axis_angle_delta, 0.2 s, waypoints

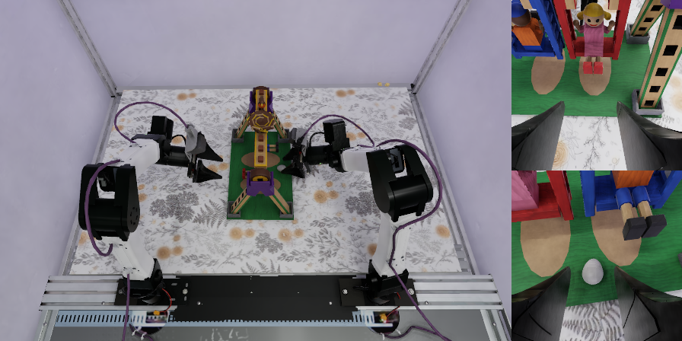R 383 -68 46, 13 93 -36, 99 -14 2, 45. L 332 133 115, 3 -97 -25, -100 -2 -3, 55. Camera -169 11 944, 51 1 -86, 1 -100 -1

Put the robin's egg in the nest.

right position: 0.2 0.3 -1.5; rotation: -0.17 0.94 -0.28 1.1
left position: -0.3 -0.8 -1.0; rotation: -0.83 0.45 -0.32 3.0; gripper: 5.5
